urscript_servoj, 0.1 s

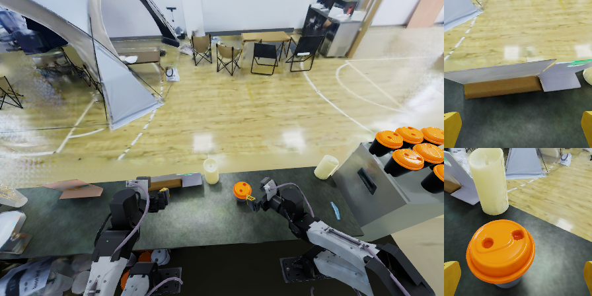R joints 25 62 16 26 -10 -3, 288 -139 132, 76 56 -34, 59 -81 -1, 94. L joints -4 41 41 -31 -1 -1, 271 296 227, 86 -4 -51, -4 -100 0, 93. Camera -61 28 850, 65 -3 -76, -7 -100 -2
servoj([0.4445, 1.0876, 0.2816, 0.4537, -0.1721, -0.0605]) # right
rq_move(1) # right
servoj([-0.0643, 0.7176, 0.7232, -0.5455, -0.0107, -0.0123]) # left
rq_move(2) # left

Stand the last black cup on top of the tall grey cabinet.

servoj([0.4804, 1.0903, 0.2165, 0.4912, -0.2029, -0.0812]) # right
rq_move(0) # right
rq_move(0) # left
